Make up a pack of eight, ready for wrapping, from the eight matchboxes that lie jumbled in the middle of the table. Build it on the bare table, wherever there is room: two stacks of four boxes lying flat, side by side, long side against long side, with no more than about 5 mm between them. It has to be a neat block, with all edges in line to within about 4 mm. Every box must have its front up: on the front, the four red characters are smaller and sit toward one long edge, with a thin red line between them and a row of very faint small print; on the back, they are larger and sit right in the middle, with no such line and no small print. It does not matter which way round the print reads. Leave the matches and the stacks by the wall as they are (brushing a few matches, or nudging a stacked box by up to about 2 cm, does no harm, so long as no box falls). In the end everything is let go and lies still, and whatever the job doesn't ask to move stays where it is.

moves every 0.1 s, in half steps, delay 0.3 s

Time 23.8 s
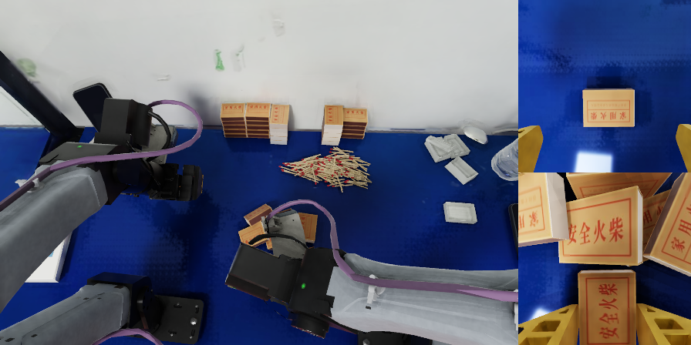C563 R503653281492591540597498524035 L446642320503594535600501491092

R466394499490522545490 L570408480463450413500
R462392517486532565490 L578402477454448404500
R462384545484540589490 L584396475447448397500
R454376566487542605490 L588392475441448393500
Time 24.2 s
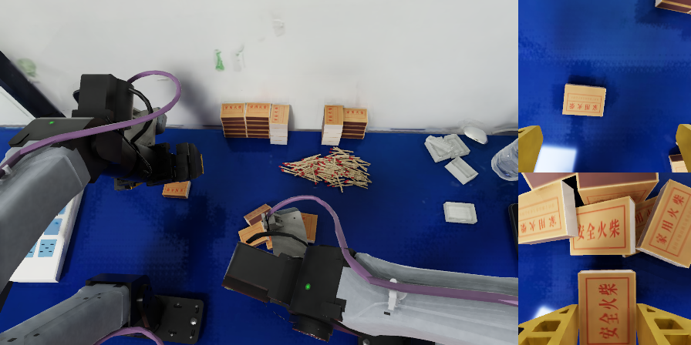C563 R502646280489592539597502522035 L451630321521592532597476508092

R443358583502530623490 L588388475435452392500
R436346589515520634490 L588382479433458390500
R436334587533502633490 L582384483431466396500
R436312589551490633490 L575386486432472400500
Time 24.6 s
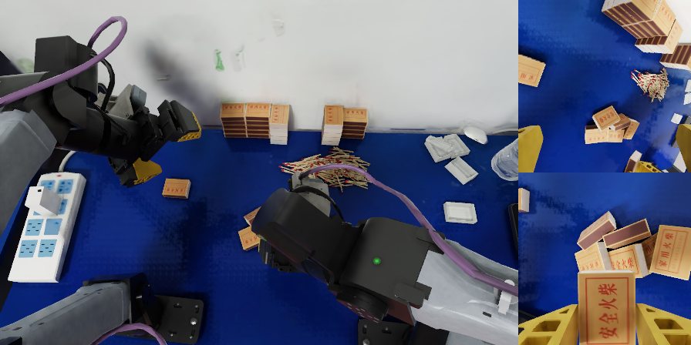C563 R500632287466586539593536502035 L458615321548583528577445533092

R441308581566476618490 L569398492437480410500
R448306574577470607490 L564410499443484419500
R455324562577466587490 L558434503453490438500
R463342555574466573490 L554454505464496453500
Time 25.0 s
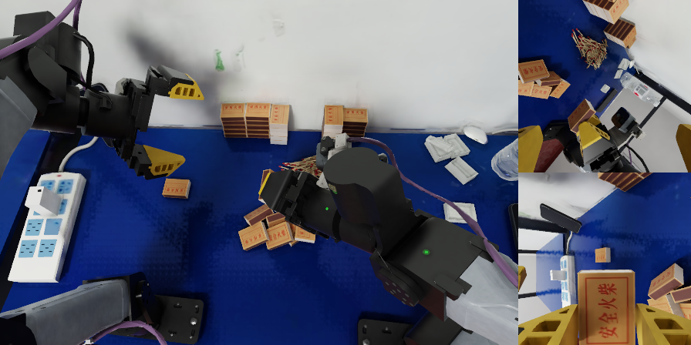C563 R496616305430547554554584497035 L470597320579558521535430563092

R475364538566470556490 L546472504477502466500
R480382522557476541490 L536484501486504475500
R484386499548480530490 L524494498490502481500
R487396493538486523490 L518498498491502483500
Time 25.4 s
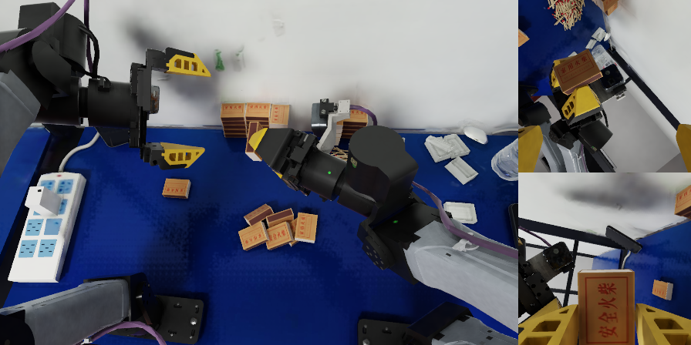C563 R490605319417511554524595517035 L477589319590541517514438577092

R493414491531490519490 L514498495495504486500
R495432494523492514490 L513494493497504488500
R494442496519494514490 L513496491497506488500
R494446497515494511490 L513496491497506488500
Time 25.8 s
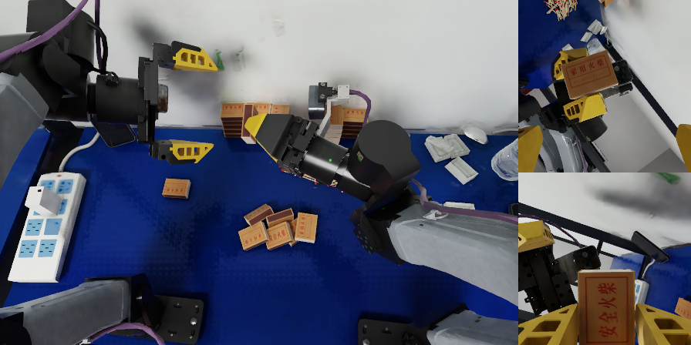C563 R489599321413495549513594532035 L479588320591538516511441580092

R496454498513496509490 L511496493497504490500
R498472498509498507490 L506498495499502492500
R500488498 L504498498
hold
